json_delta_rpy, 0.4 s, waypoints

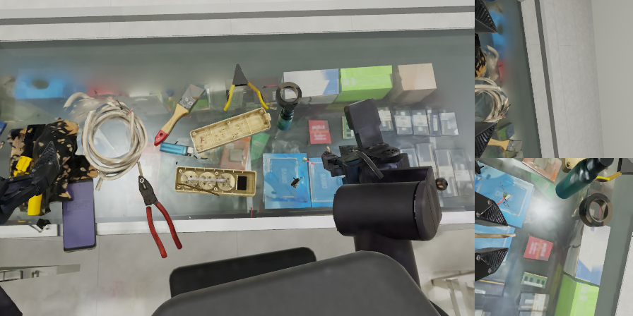R 323 -225 29, 40 7 -92, 17 -98 0, 28. L 383 333 236, 80 -21 -56, -27 -96 -3, 103. Camera 155 13 867, 22 -3 -97, -14 -99 0

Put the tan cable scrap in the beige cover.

{"right": {"position": {"x": -4.9, "y": 1.5, "z": -8.8}, "rotation": {"roll": -0.1, "pitch": 0.3, "yaw": -0.4}}}
